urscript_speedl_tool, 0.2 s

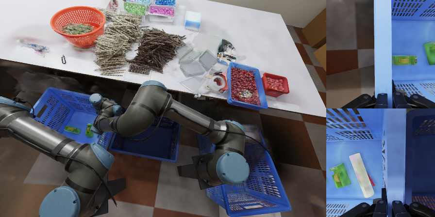R -381 1024 405, -6 100 1, 98 6 -18, 5. L -952 1025 394, 10 99 12, 98 -8 -19, 6. Camera 739, 8 89 44, 100 -9 0

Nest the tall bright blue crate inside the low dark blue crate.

speedl(in_tool([0.000, 0.000, 0.004, 0.00, 0.00, 0.00]), a=5) # right
rq_move(254) # right
speedl(in_tool([0.001, -0.001, 0.005, 0.00, 0.00, 0.00]), a=5) # left
rq_move(254) # left
